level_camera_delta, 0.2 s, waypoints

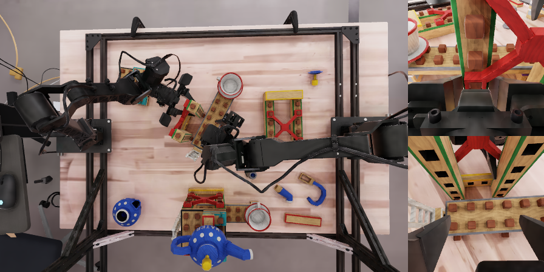R -16 733 7, -49 82 28, 51 0 86, 79. L -75 783 91, 82 41 -41, -46 2 -89, 31. Camera 850, -5 100 0, 100 5 0

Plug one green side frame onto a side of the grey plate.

R500500500500500500499 L502500499500500500469
